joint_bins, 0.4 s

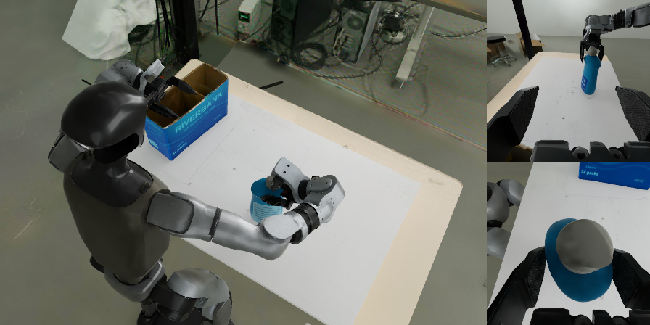R joints -41 -74 43 35 50 -24 92, 244 -214 149, -2 81 -59, 100 3 1, 59. L joints -42 46 0 -2 -37 34 -77, 291 64 257, 10 -98 -17, -100 -10 0, 82. Camera -276 -453 1083, 49 29 -82, 52 -85 0

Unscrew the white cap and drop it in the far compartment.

109 124 133 99 121 151 123 59 108 116 111 151 136 110 111 236
